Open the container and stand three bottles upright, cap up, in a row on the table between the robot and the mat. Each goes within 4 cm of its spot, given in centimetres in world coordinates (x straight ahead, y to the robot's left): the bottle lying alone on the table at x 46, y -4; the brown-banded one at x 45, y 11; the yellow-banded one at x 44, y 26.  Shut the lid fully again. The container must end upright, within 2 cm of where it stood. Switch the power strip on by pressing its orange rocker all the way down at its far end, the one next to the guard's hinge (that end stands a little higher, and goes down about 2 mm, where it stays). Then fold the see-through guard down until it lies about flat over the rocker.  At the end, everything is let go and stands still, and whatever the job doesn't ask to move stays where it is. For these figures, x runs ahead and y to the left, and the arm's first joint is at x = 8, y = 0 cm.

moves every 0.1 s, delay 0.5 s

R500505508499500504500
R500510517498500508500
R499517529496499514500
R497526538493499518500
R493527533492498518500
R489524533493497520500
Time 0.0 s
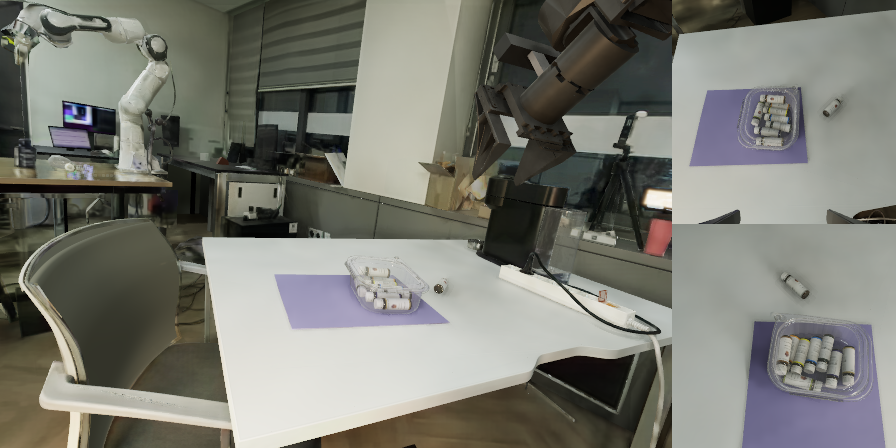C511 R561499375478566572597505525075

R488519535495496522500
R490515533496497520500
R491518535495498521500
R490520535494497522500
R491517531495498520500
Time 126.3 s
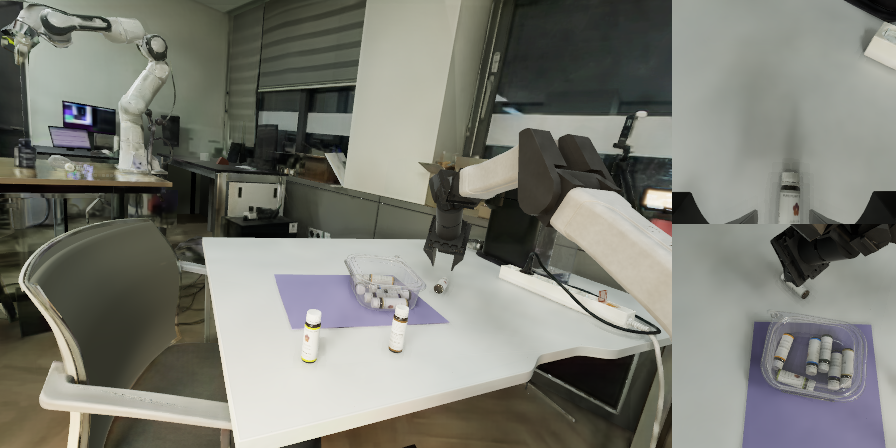C511 R580559454531570564589503454043

R503537490495503500500
R503538490495502500500
R502538490495502499500
R502536490495502499500
R502534491495502499500
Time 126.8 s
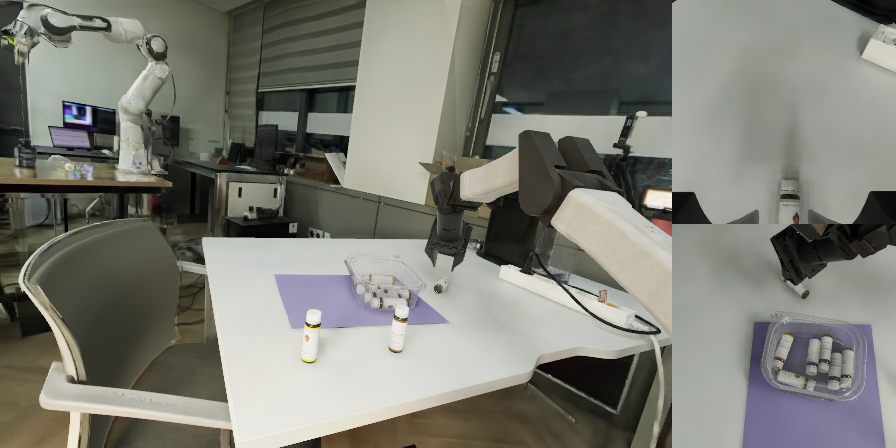C511 R581561455532568566588505452042

R502531490494502499500
R502528489495502500500
R501525490495502500500
R501522491495502500500
R501521491495502500500
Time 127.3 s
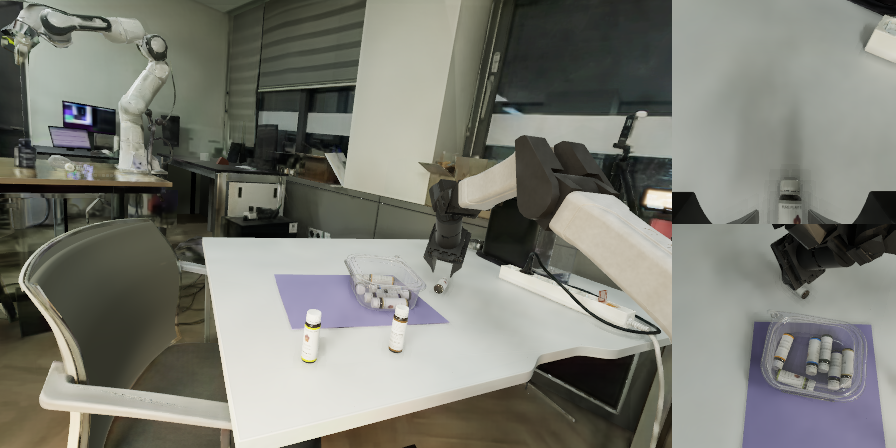C511 R581565455532568566588505452042

R501520491496502499500
R501515492496501499500
R500508494
R499503497
R499502497
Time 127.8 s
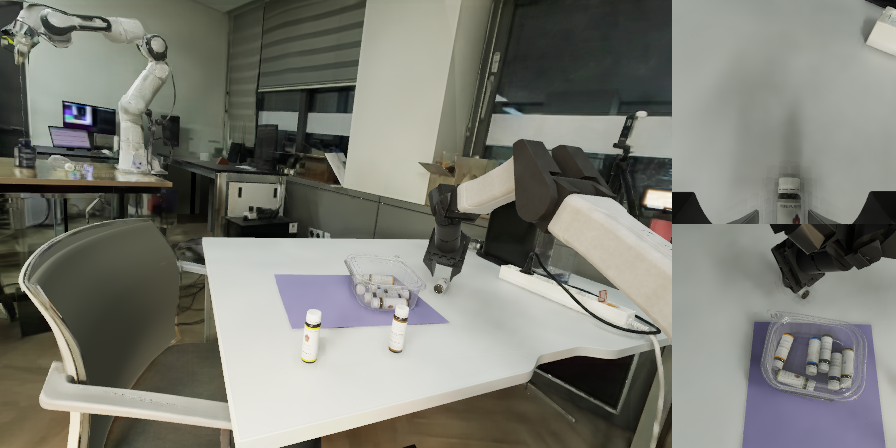C511 R581567455532569565587505452042

R499502498
R499501498
R499501498
R499501498
R500501498
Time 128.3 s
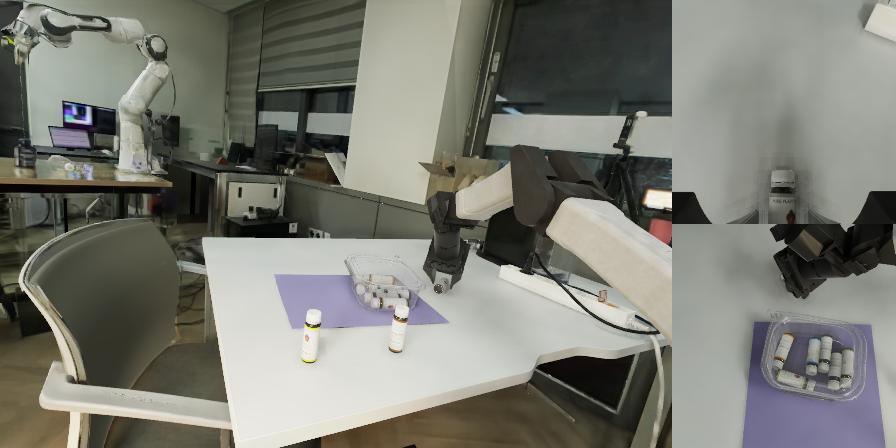C511 R582572453534571562587503450042

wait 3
R500500500500500500495
R500500500500500500495
R500500500500500500490
R500500500500500500490
R500500500500500500490
R500500500500500500490
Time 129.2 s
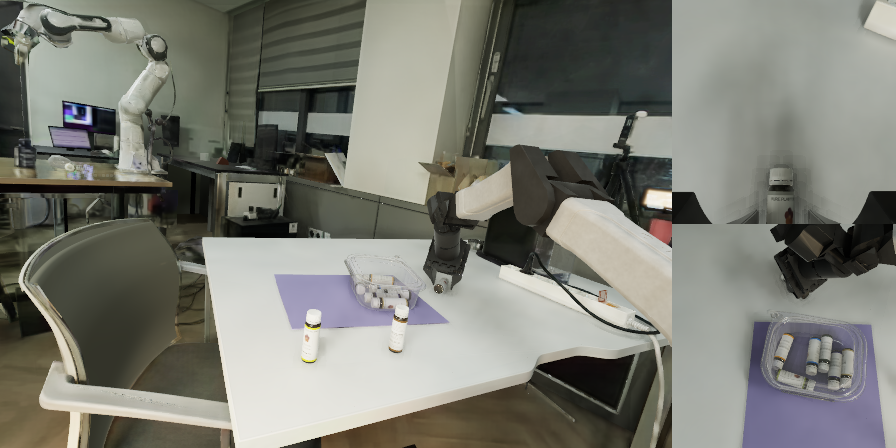C511 R582572453534571561587502450041

R500500500500500500495
R500500500500500500490
R500500500500500500495
R500500500500500500495
R500500500500500500495
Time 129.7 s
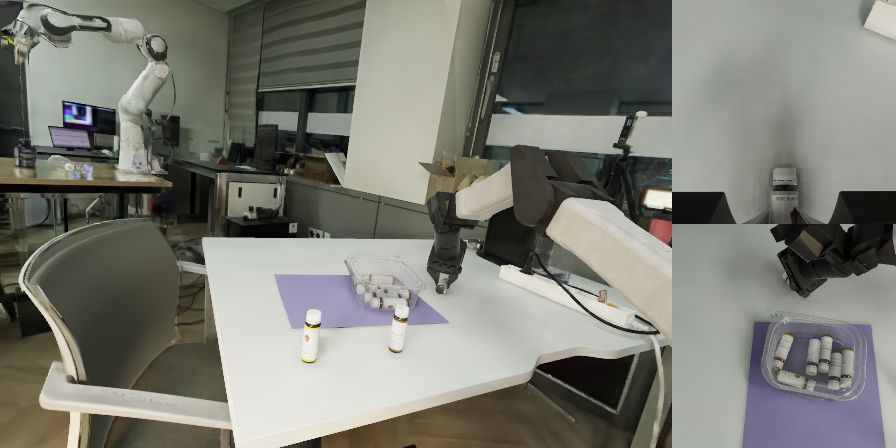C511 R582572453534571561586502450023

R500500500500500500505
hold
hold
R499486502502500501500
R499472504504500501500
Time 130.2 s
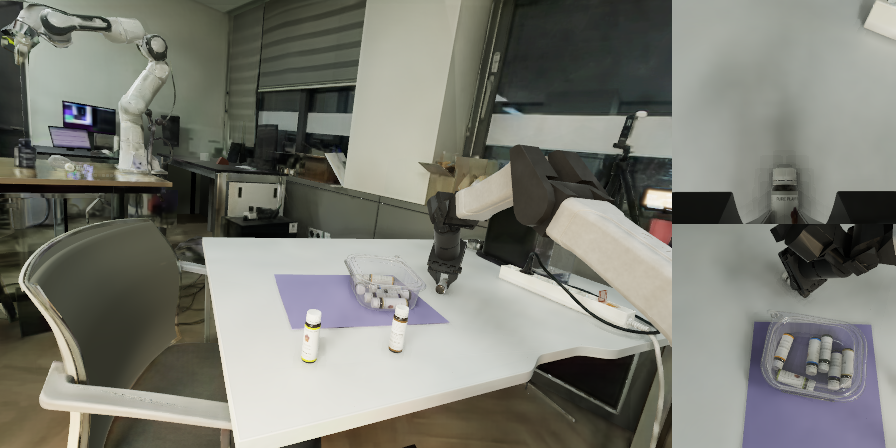C511 R582572453534571561586502450020

R499458504504500501500
R499443503503500501500
R497433491503501501500
R495423482505502501500
R496426488508503502500
R494430486511504502500
R490440482512505502500
R489452472510505501500
R487456474512506502500
R487455479515506502500
R489453482516507503500
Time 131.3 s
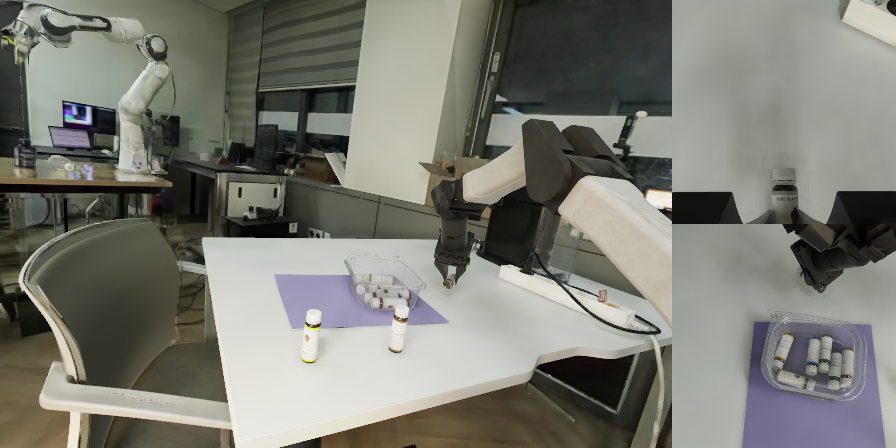C511 R583564444535575556585498448020

R490453483517507503500
R490454483517508503500
R489458482517508503500
R489462480516508503500
R488466478515507503500
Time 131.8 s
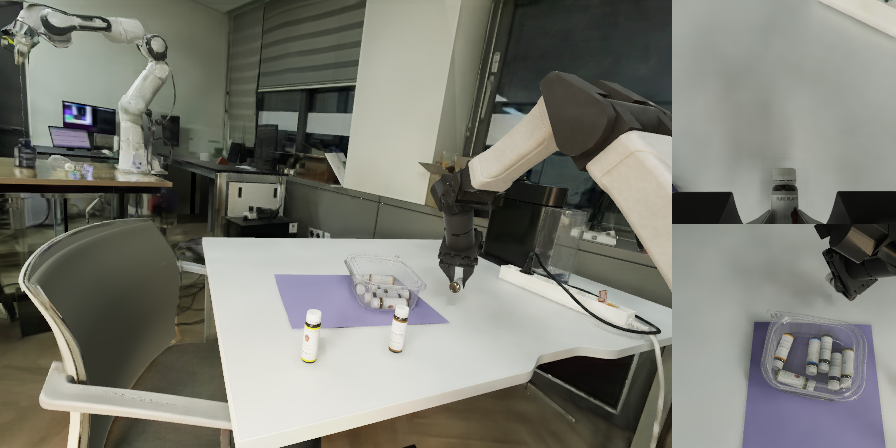C511 R580562425539577550583494444020

R489469479515507504500
R489474480515508504500
R489479480515508504500
R489483482514508504500
R490491484513507504500
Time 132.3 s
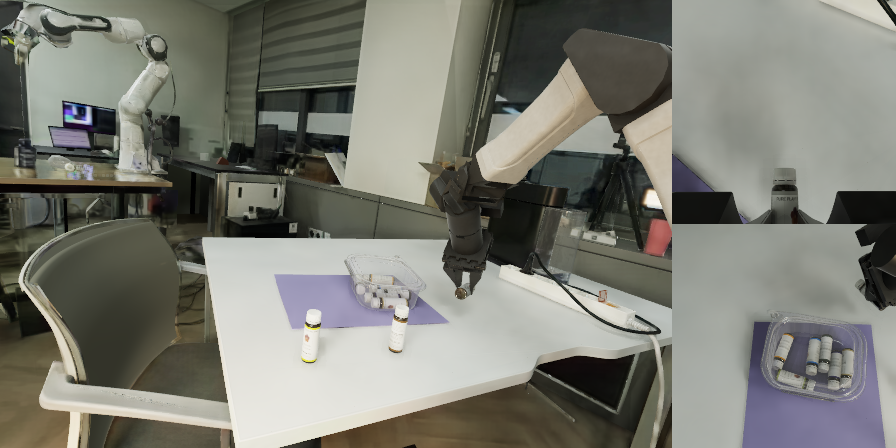C511 R578559409544576549578494438020

R490496488512506504500
R491499491512506503500
R491492500512505504500
R491491508513504504500
R491492512514503505500
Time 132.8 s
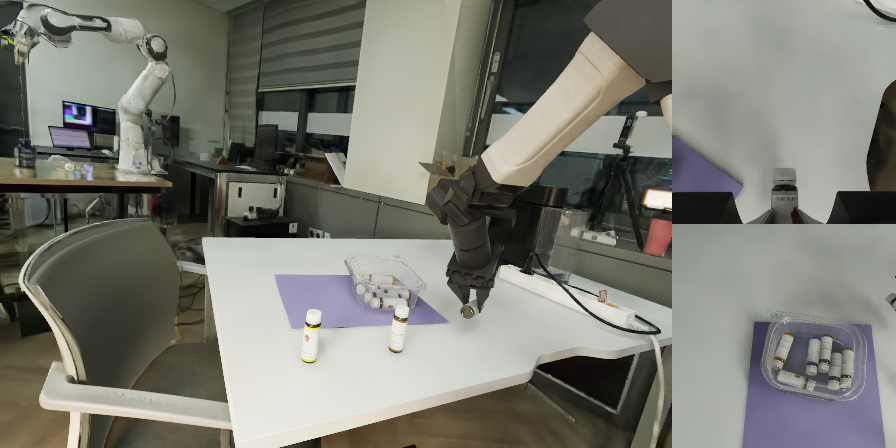C511 R575561393548575546574494433020

R492491513513502504500
R492494513511502504500
R492495517511501503500
R493497517511501503500
R494498514509501503500
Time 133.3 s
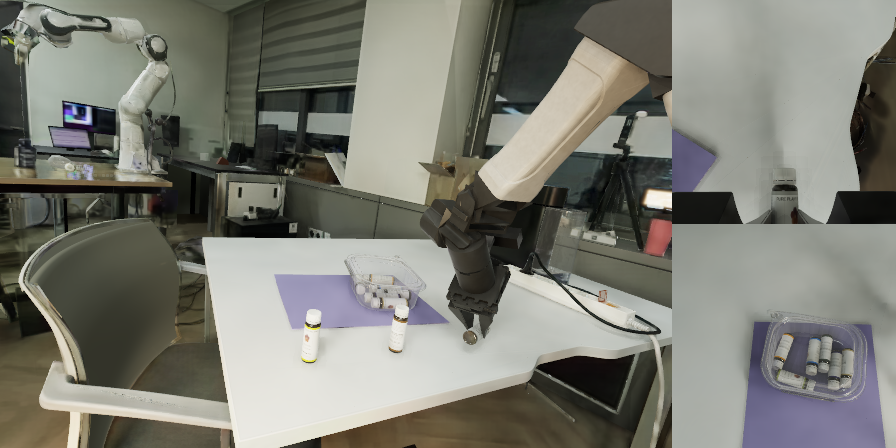C511 R575568384550575543571493430020

R494500512507501502500
R494500512507500502500
R494501512507500502500
R494501512507500503500
R494499512507500502500
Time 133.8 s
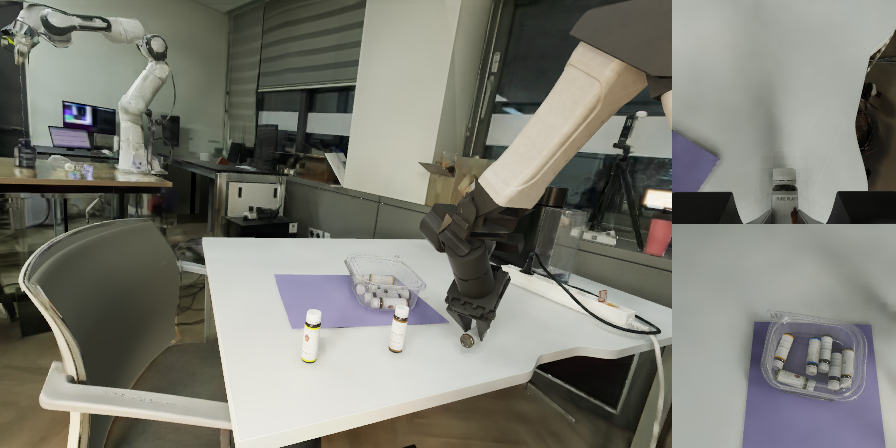C511 R574569384550573546570497428020

R494497512507500502500
R494497510506500503500
R494497509505500503500
R494497508505500503500
R494497508505500503500
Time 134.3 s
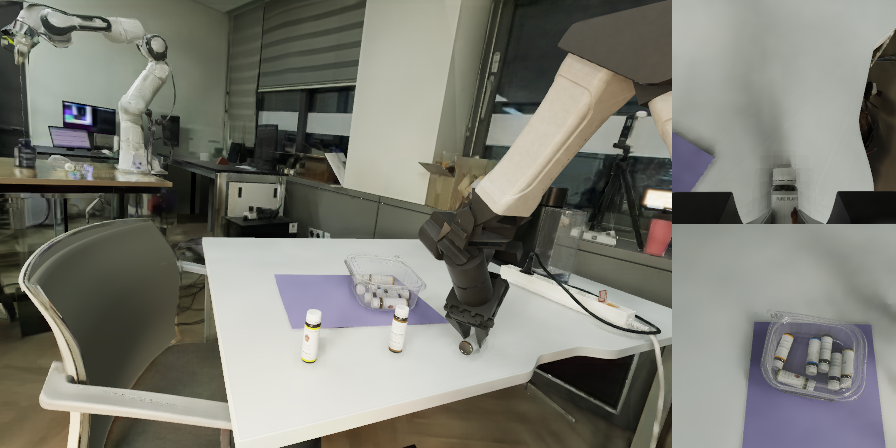C511 R574572384550573546569497428020

R494497507505500503500
R495497506503500502500
R496497504
R497497503
R498497503
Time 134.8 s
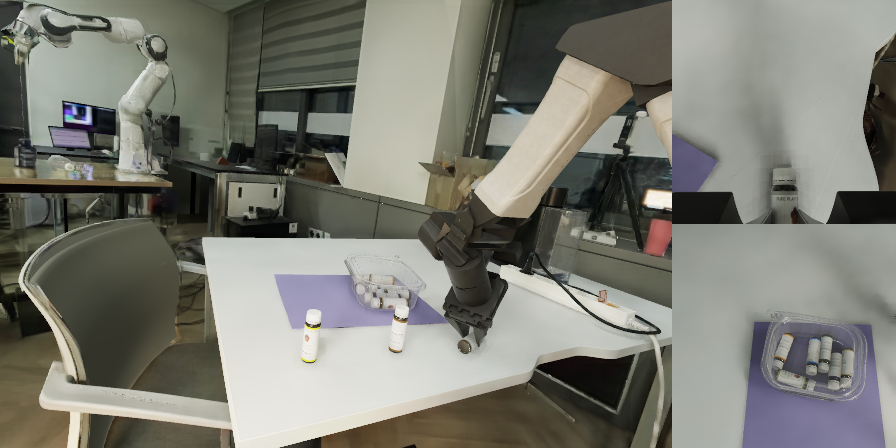C511 R574572385551572547569499428020

R498497503
R499497503
R499497502
R498497503
R499497502
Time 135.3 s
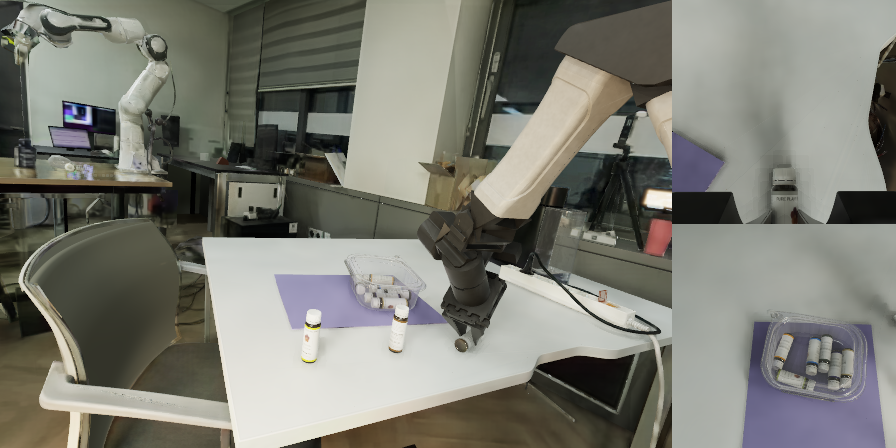C511 R573572386550571549569502428020

R499497502
R499497502
R499498502
R499498502
R499498502501499501525
R499498502501499500525
R499498502501499500517
R499498501
R499498501
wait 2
R500499500497500503500
R501499500494500506500
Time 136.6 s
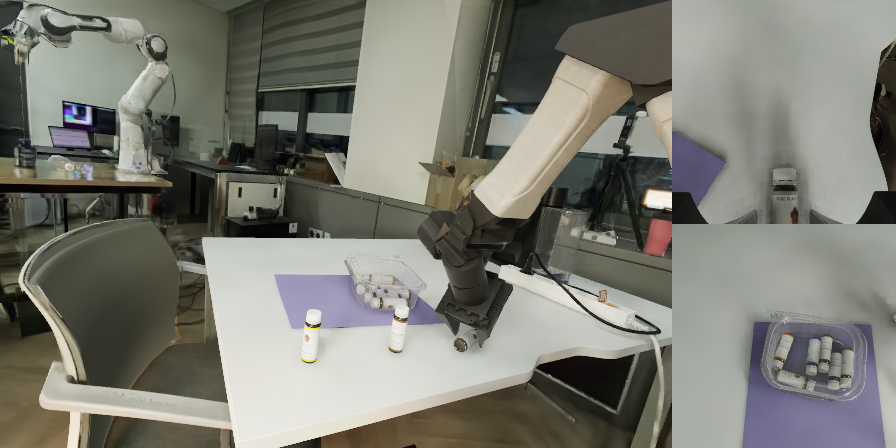C511 R573572386549571549569502428045

R501499500488499511500
R503500498483499514500
R506502494479499516500
R505505488476499517500
R502510482474498517500
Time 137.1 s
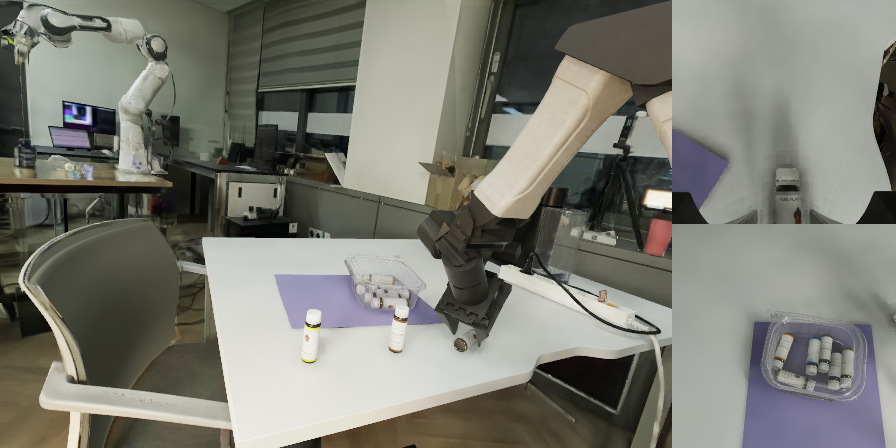C511 R572572387548572550569504428045

R501515477471497517500
R501522473469496517500
R502525470468496518500
R502524469468497518500
R501521470469497518500
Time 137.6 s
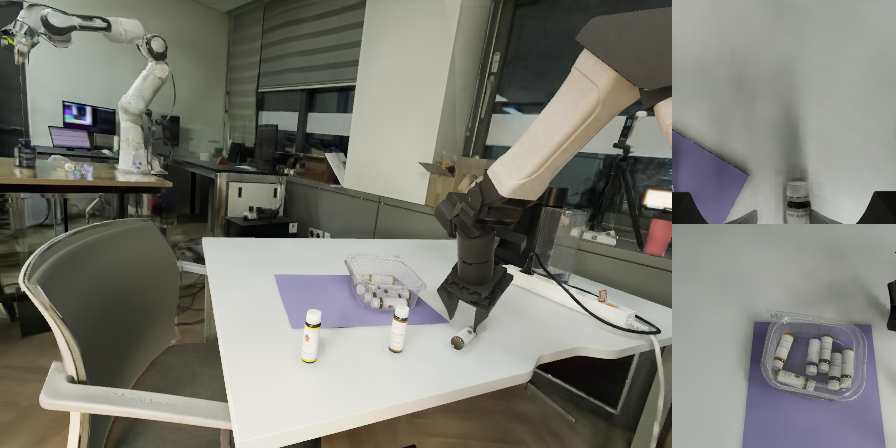C511 R573568394532585542568510427045

R500518472469497519500
R499517472470497519500
R499517471469498520500
R499516470469498520500
R499513470475499515500
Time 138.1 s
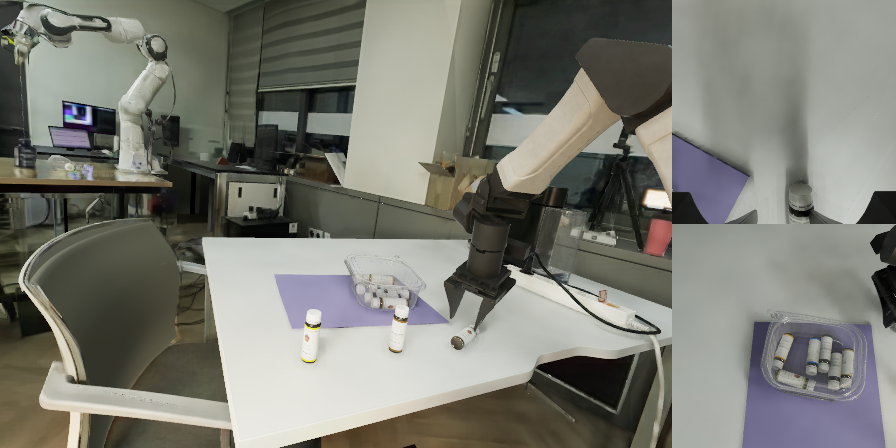C511 R573570395511597522568508427045

R498510469480499509500
R498507471485499505500
R499507477488499503500
R500509482490500502500
R500509485491500501500
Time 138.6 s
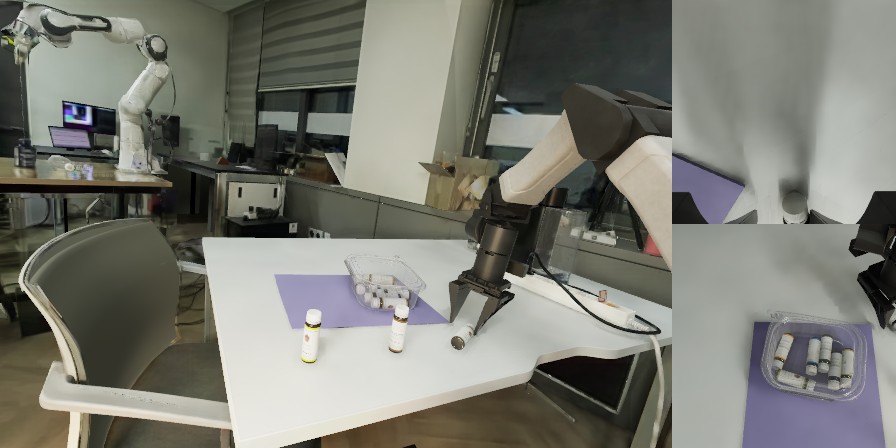C511 R574574395489599499568507427045

R501509487492500501500
R502507490495501500500
R502503495
R502500499
hold
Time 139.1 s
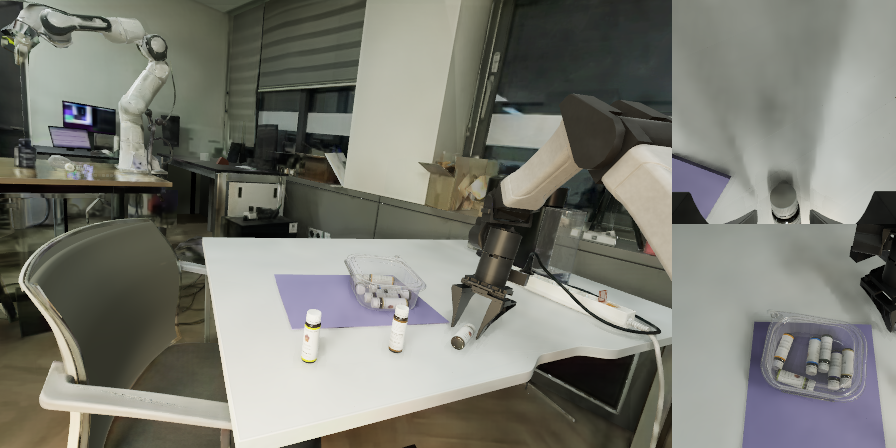C511 R573575391483598490569504428045

hold
hold
hold
hold
hold
hold
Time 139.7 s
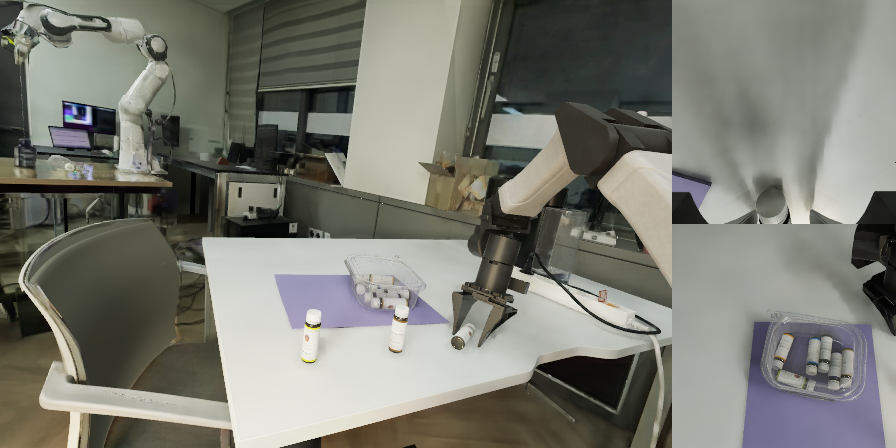C511 R573577388483597484569501428045

hold
R500499502
R500499502
R500499502501500500495
R500499501500500500495
R500499501500500500490
R500499501500500500490
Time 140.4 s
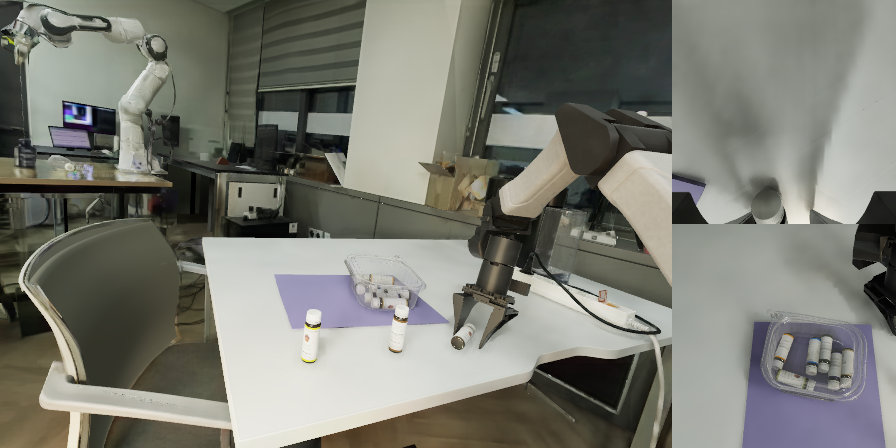C511 R573577387482597483569500427045

R500499502501500500490
R500499502501500500490
R500499502501500500490
R500499501500500500490
R500499501500500500495
R500499501500500500495
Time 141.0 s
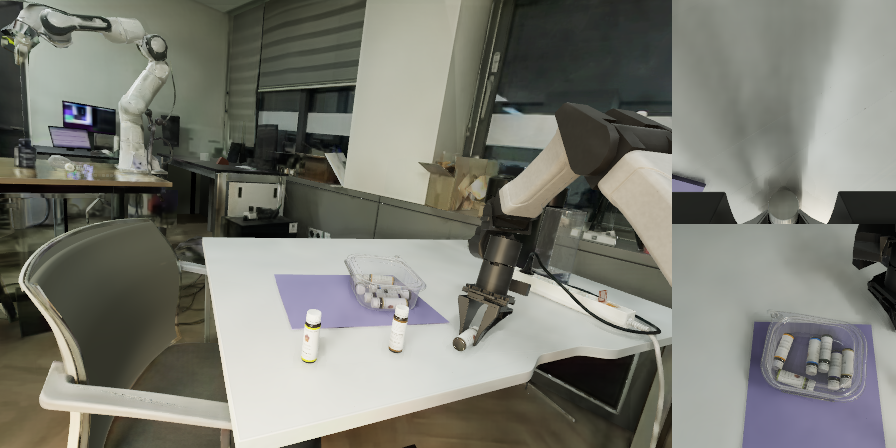C511 R573577387482597483569500427025

R500499502501500500495
R500499502501500500505
R500488504504500499500
R500476506507500497500
R500466506510500494500
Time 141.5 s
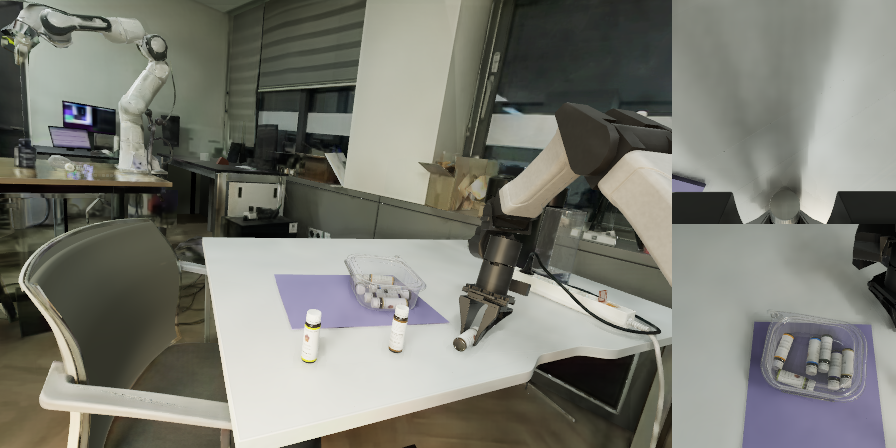C511 R573577387482597483569500427020

R500460505512500491500
R502464505515500487500
R501473503517500483500
R500481502518500481500
R501484504519501480500
R504486508521502479500
R506485511523503479500
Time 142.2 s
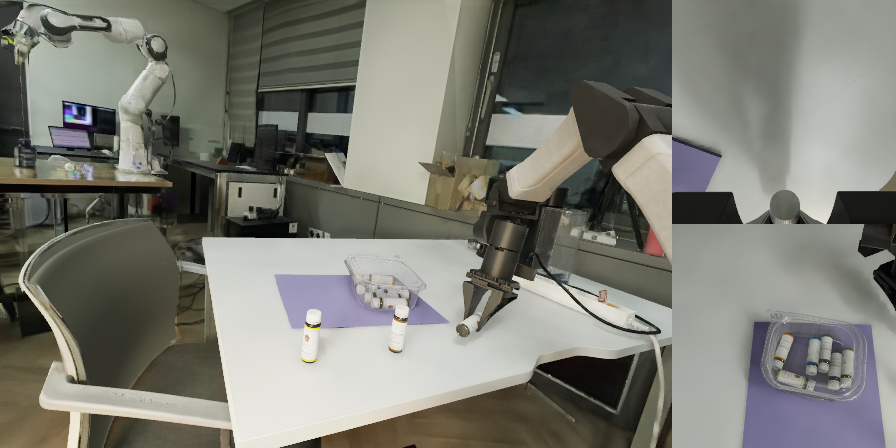C511 R574568388485598491568503427020

R506487512523503479500
R506488513524503479500
R506490514524503479500
R506491513524503479500
R506491514524503479500
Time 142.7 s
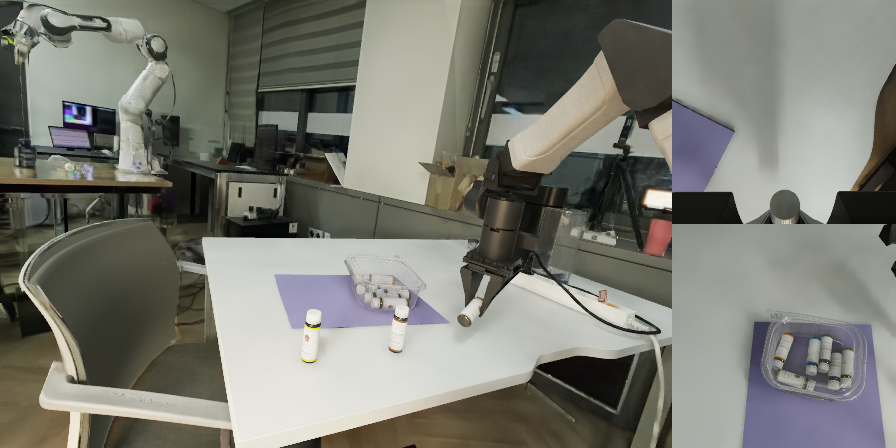C511 R572560386505599509570503428020

R506491514525504480500
R506493513524504479500
R507494512524504479500
R506494511524503479500
R507494510524503479500
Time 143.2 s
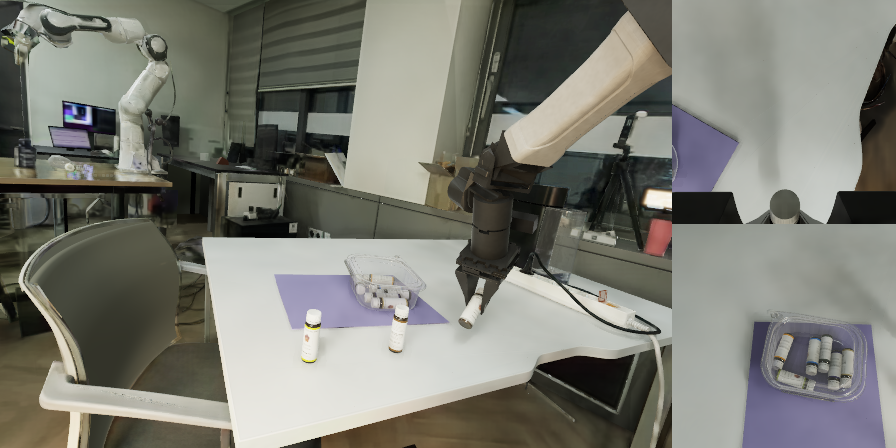C511 R572558385528591531570502429020

R506490511525503480500
R505487512526503480500
R504487511526503481500
R504489509525503480500
R505495507521503482500
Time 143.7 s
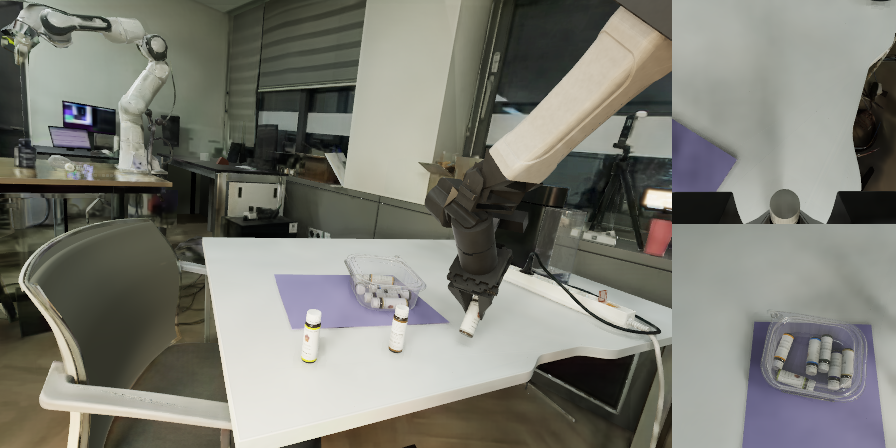C511 R573560385548573549571500430020

R505501505517503483500
R505505503513503486500
R504506502510503490500
R503505501507502492500
R503506500505502494500
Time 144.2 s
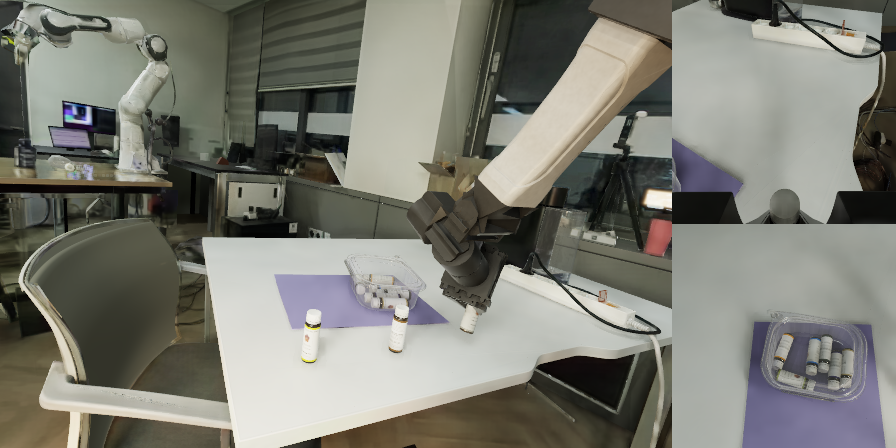C511 R572557386560546565572504430020

R502508499503501494500
R502511497502501494500
R502512495501501494500
R503510494500501495500
R503507494500501495500
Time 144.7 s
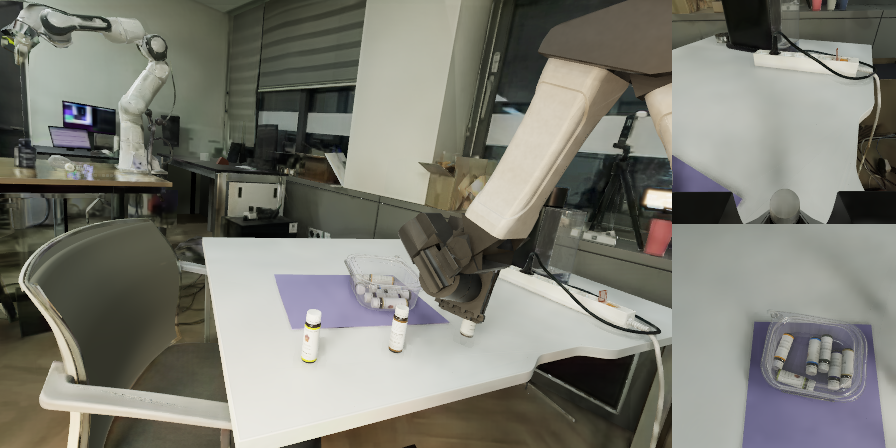C511 R573559388566531569571505430020

R503505494500501495500
R503505494499501495500
R503506493499501495500
R503506493498501495500
R503505494498500496500
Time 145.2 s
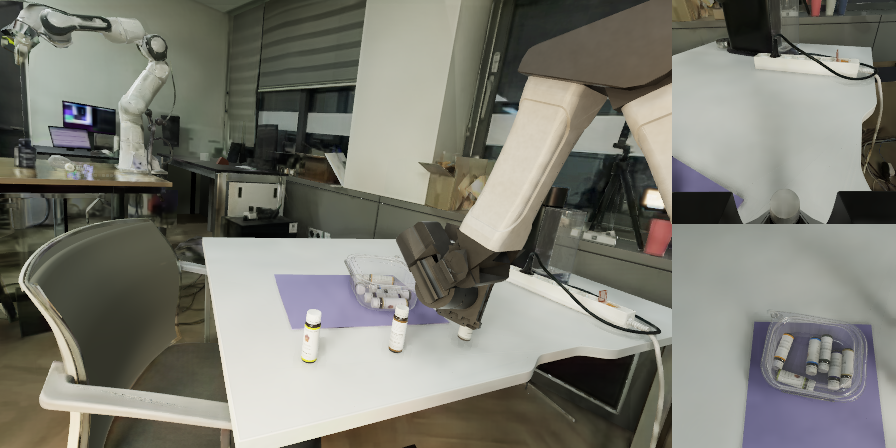C511 R573561389566528569571507430020

R503502496499500497500
R502500499
hold
hold
hold
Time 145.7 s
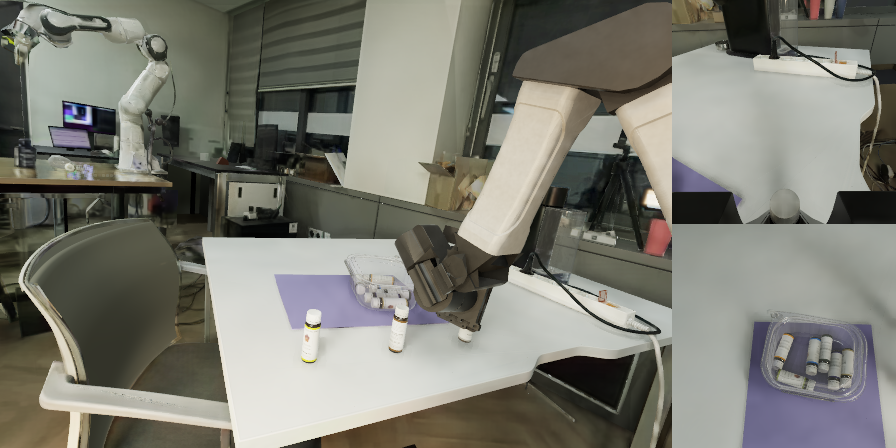C511 R573562388567526569571505429020

hold
R499500500500500500537
R499500500500500500537
R499500500500500500526
hold
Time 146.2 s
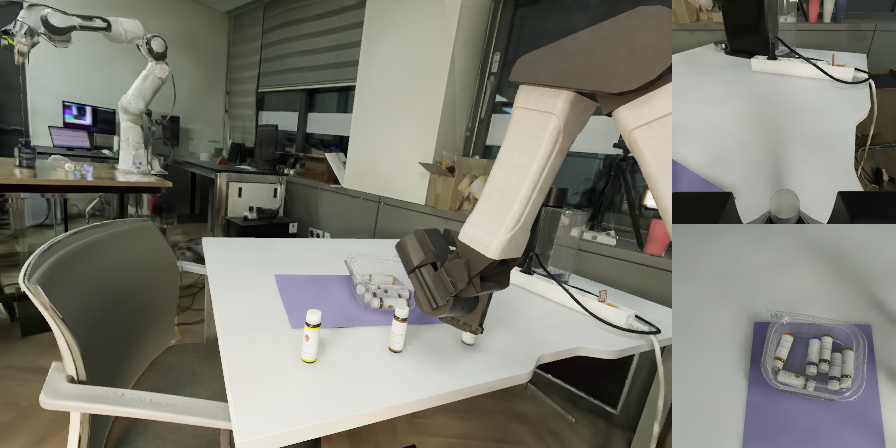C511 R574562387568525569571503429020

hold
hold
hold
hold
hold
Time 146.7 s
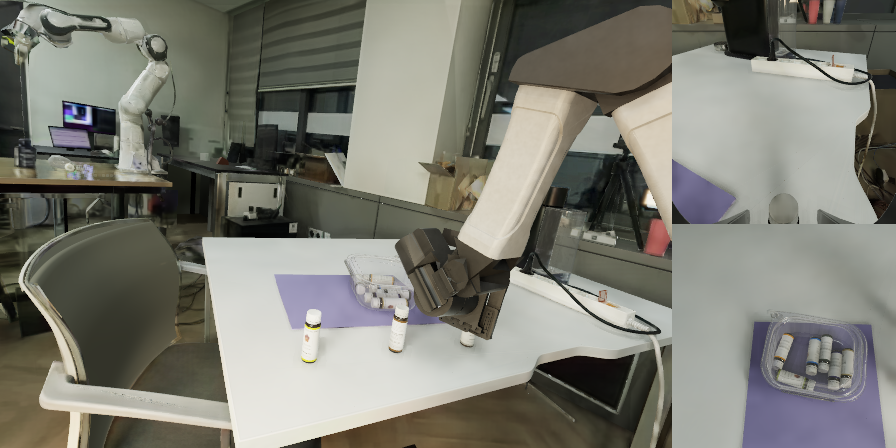C511 R574562387568525569570503429058

hold
R499487502501500502500
R498474503503500502500
R499459504503500503500
R500446505504500503500
R510447507502499503500
R521455509499499503500
R533472511496497502500
R542484512493496502500
R538492511493494502500
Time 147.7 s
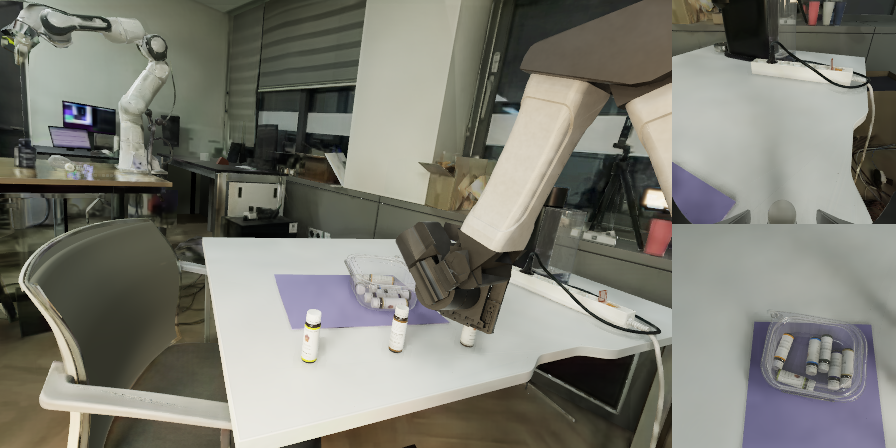C511 R574557387568525569570503429057

R534496513494491503500
R532496516495490504500
R534496518496490505500
R535494519497490505500
R534492520498490505500
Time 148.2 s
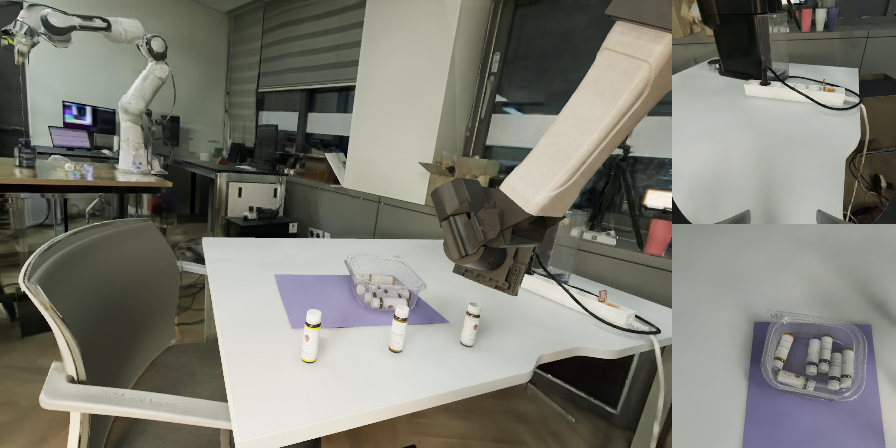C511 R585544391570526567568505427057

R532490522498489505500
R532487525499489505500
R533484528500490505500
R533486527499490505500
R533492523497490504500
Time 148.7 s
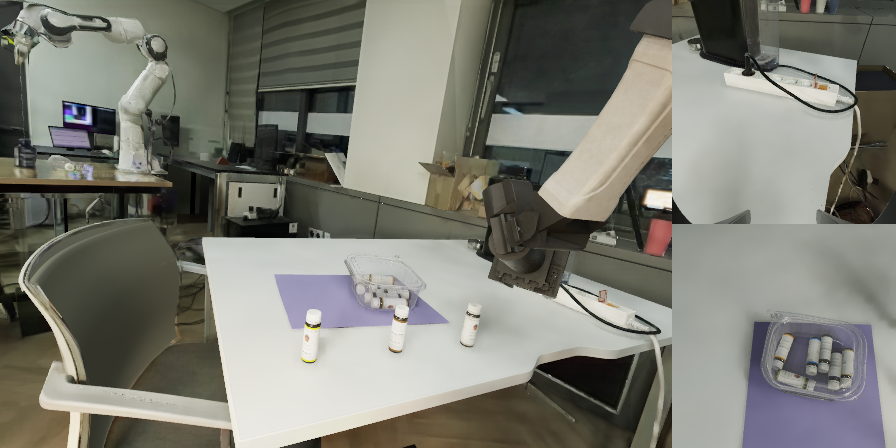C511 R602548394567536565569499428057

R534500519494489504500
R533505516492489504500
R534506516491490505500
R534503516492490505500
R534502516492490505500
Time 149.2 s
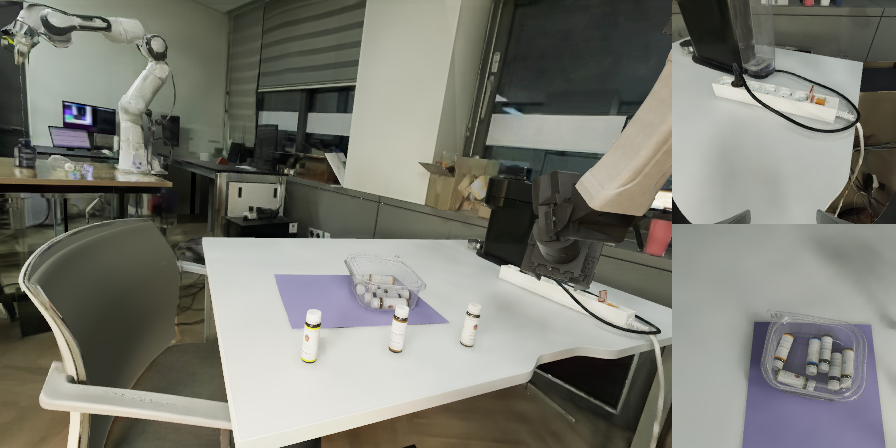C511 R619544401563540567572503430057

R534503514492490505500
R535505514491491506500
R534506513491491506500
R533507511491491506500
R530508509492491506500
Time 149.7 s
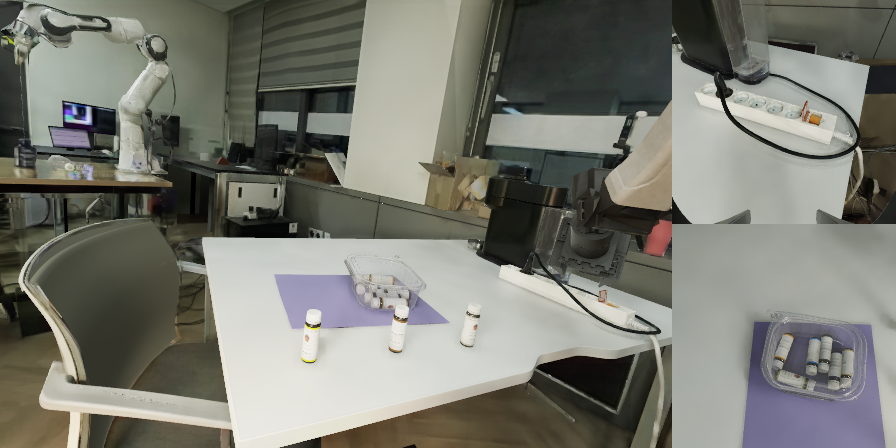C511 R636543408559546567574502433057

R525509507493492505500
R519509505493493505500
R513512504494493504500
R509512503495494504500
R507512502497495503500
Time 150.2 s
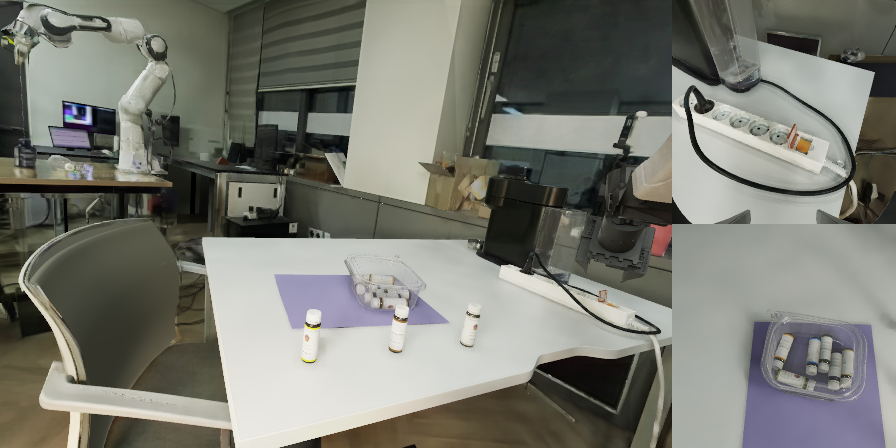C511 R653542415554552567577502436057

R507511501497496503500
R508509502498496502500
R509506503499497502500
R509505503499497501500
R509505502499497502500
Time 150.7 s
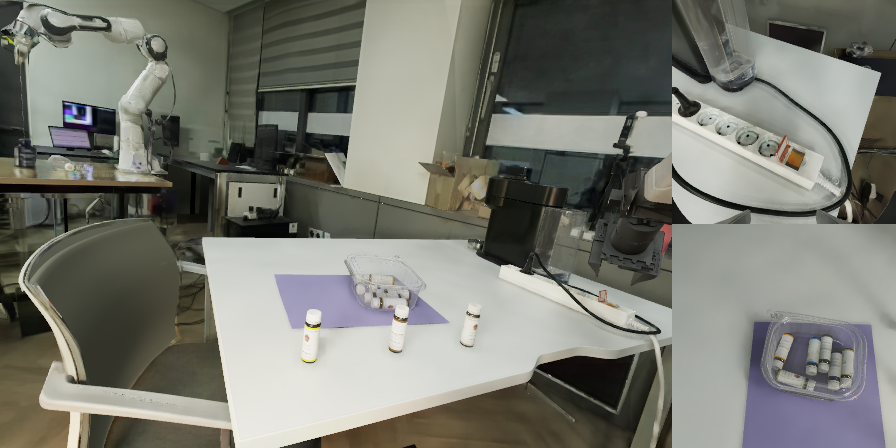C511 R661545418550556566579501439057

R507504501499497502500
R505503500499497502500
R503501499499497501500
R502501499500497501500
R502501499500497501500
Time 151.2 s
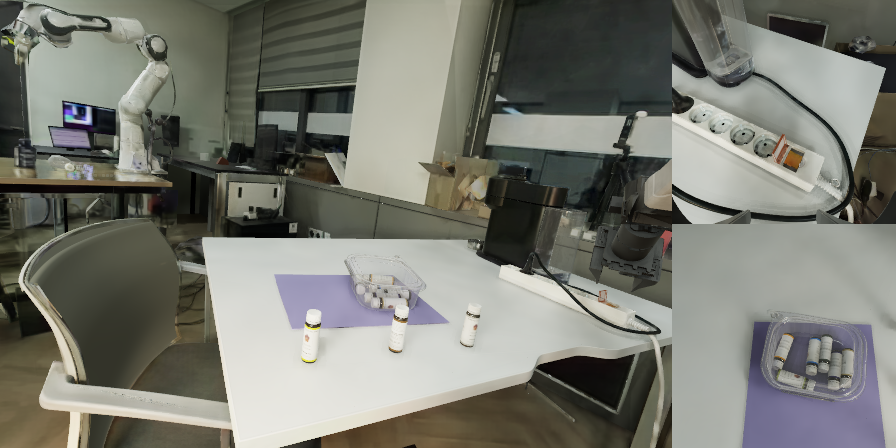C511 R663548420549558565580501440057

R502501499500497501500
R502501499
R502500500
hold
hold
hold
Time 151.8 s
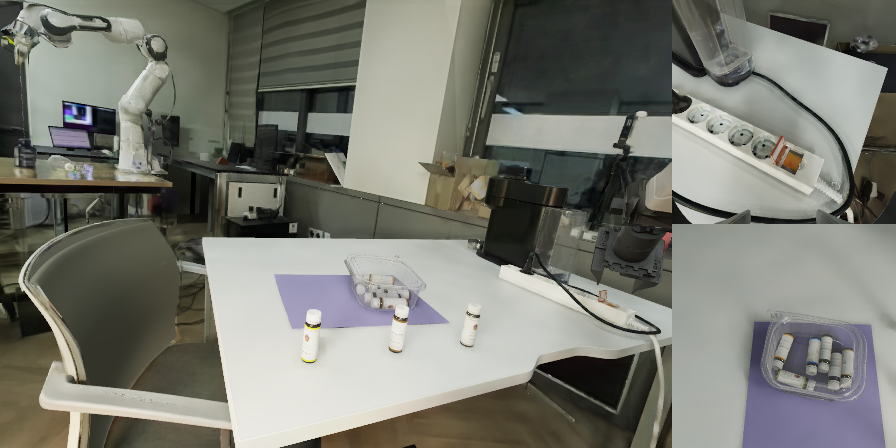C511 R664549420548558566580501440057

hold
hold
R504503504500500500460
R509506509500500500460
R516510517501500499460
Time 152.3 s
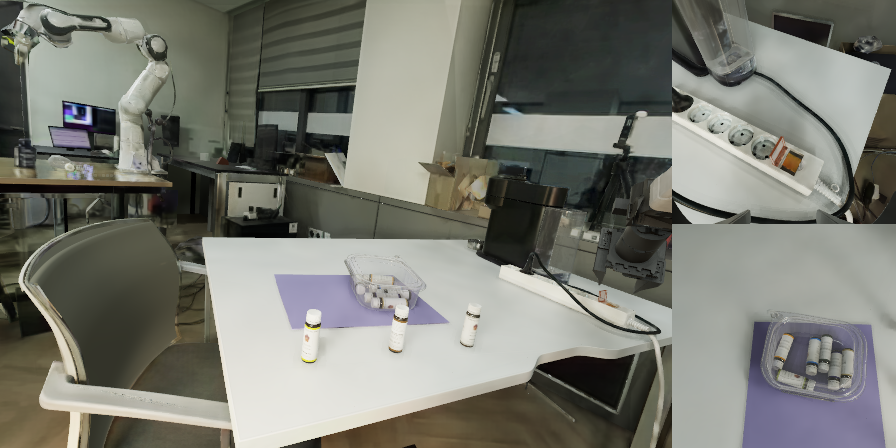C511 R664549420546559567581502442057

R520514520501500499481
R523516521
R523517520501501500500
R519516517
R515516514
